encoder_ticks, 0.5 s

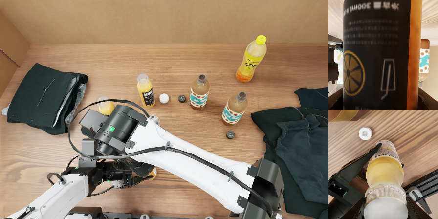R joints 66 118 116 -88 -1 101, 167 107 188, -1 1 -100, -59 -81 0, 38. L joints 0 71 13 -10 66 -115, 169 99 86, 16 -91 -37, 98 18 -2, 52. Camera 49 8 752, 44 7 -89, 4 -100 -6
2796,3393,3372,1052,2041,3196,38,2050,2858,2195,1929,2801,745,52

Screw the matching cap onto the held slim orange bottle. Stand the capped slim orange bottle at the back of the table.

2791,3399,3373,1047,2046,3220,27,2054,2857,2193,1947,2823,744,48
